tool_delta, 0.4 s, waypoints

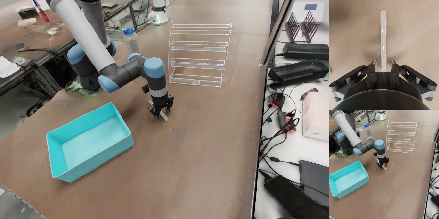R -75 634 518, 1 100 0, 82 -1 57, 42. Camera 661, -8 76 65, 99 11 0

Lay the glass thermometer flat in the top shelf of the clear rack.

R503500503500501500460
